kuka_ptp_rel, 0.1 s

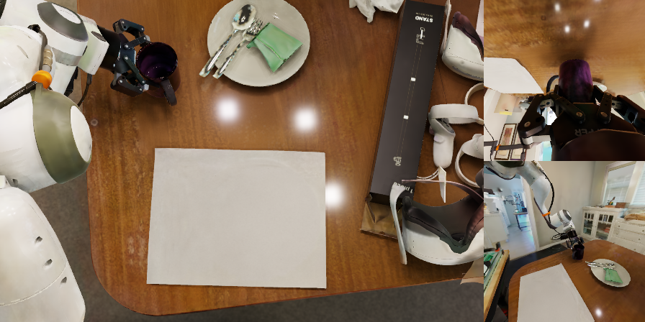R joints 20 46 -10 -99 -48 126 136, 630 -18 83, 5 -69 -72, 100 5 2, 82. Camera 15 -216 1390, 31 1 -95, 4 -100 0

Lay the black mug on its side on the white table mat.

PTP_REL {A1 -0.02, A2 0.12, A3 0.05, A4 0.19, A5 0.12, A6 -0.22, A7 0.03}
GRIP(41.4)
